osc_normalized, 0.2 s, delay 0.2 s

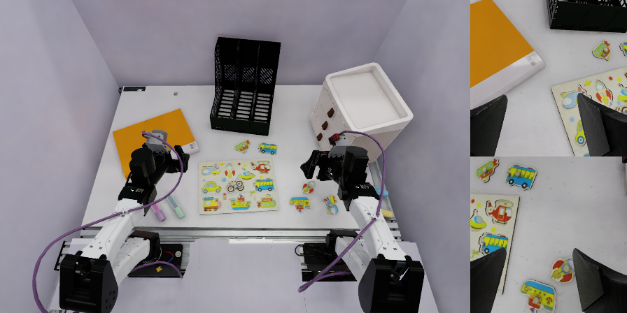R 278 -249 128, 79 35 -50, 21 -92 -32, 76. L 312 230 157, 90 -28 -33, -23 -96 18, 82. Camera -169 9 957, 51 2 -86, 0 -100 -2

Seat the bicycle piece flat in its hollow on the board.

[-0.015, 0.155, -0.032, -0.045, 0.110, 0.081, -0.52, -0.043, -0.029, -0.046, 0.005, 0.003, -0.134, -0.71]
